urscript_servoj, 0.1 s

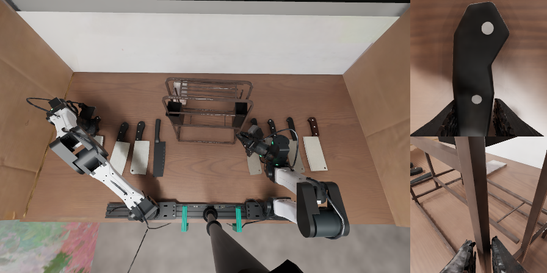R joints 3 79 15 44 -45 -14, 312 -124 136, 64 72 -26, 74 -67 0, 11. L joints 42 136 111 -56 8 44, 379 579 36, 21 3 -98, -3 -100 -4, 29. Camera -8 39 895, 38 -1 -93, 0 -100 1
servoj([0.0461, 1.3785, 0.2603, 0.7693, -0.7790, -0.2382]) # right
rq_move(224) # right
servoj([0.7394, 2.3713, 1.9430, -0.9709, 0.1381, 0.7670]) # left
rq_move(174) # left

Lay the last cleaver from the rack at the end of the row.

rq_move(255) # right
servoj([0.7535, 2.4030, 1.9183, -0.9946, 0.1331, 0.7650]) # left
rq_move(255) # left
